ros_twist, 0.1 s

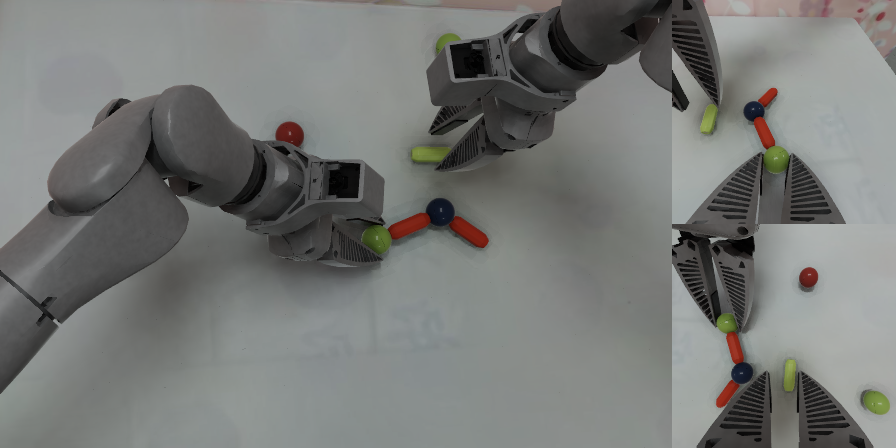R 547 -85 65, -1 22 -98, 100 3 -1, 36. L 453 4 26, -9 -58 -81, -99 15 0, 33. Camera 285 132 799, 23 -11 -97, -8 -99 9

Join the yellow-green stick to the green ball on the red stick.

right_twist: {linear: {x: -0.007, y: -0.014, z: -0.021}, angular: {x: -0.11, y: 0.05, z: -0.25}}
right_gripper: {position: 0.046}
left_twist: {linear: {x: 0.000, y: 0.000, z: 0.000}, angular: {x: 0.00, y: 0.00, z: 0.00}}
left_gripper: {position: 0.000}
